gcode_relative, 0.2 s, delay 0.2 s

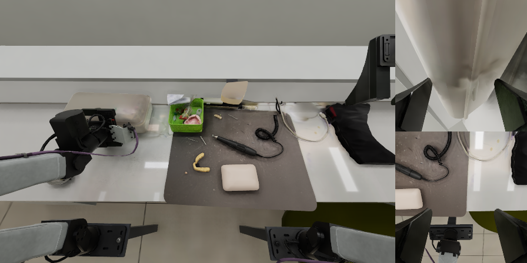R 276 -359 311, 48 -1 -88, 0 -100 1, 87. L 370 361 69, 84 4 -54, -54 2 -84, 87. Camera 55 -5 558, 49 2 -87, 2 -100 -1

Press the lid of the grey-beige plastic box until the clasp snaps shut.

T1 G91 G1 X0.0 Y0.0 Z0.0 A0.0 B0.0 C0.0 S87.0
T2 G91 G1 X0.2 Y0.1 Z-0.3
